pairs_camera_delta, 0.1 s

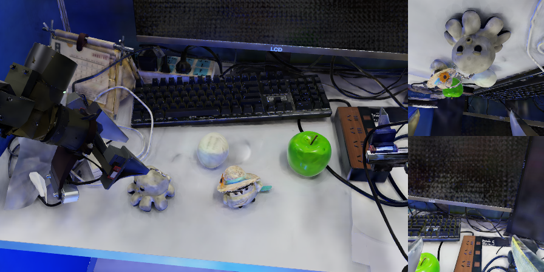R 297 -31 567, 2 -73 69, 99 -6 -10, 88. L -115 27 647, 64 32 70, -49 -53 69, 87. Camera 565, 0 -75 -66

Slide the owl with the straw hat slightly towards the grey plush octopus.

R: position x=+0 y=+0 z=+0 | L: position x=+3 y=+2 z=-1 rotation rx=+0.1 ry=+0.0 rz=+3.0 grip=+1
